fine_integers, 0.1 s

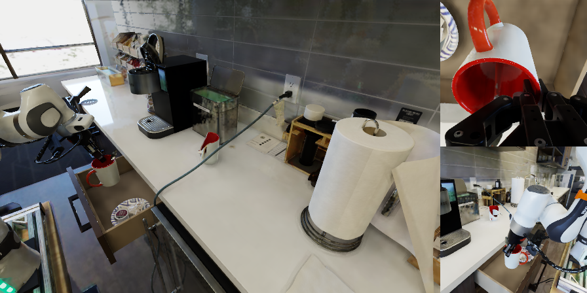R 314 301 211, 31 -2 -95, -6 100 -4, 11. Camera 244 -578 749, 53 65 -55, 77 -63 0
31445,30090,21140,-974,28250,-456,1136

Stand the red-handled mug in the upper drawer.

31688,29333,17350,-676,28195,-729,0
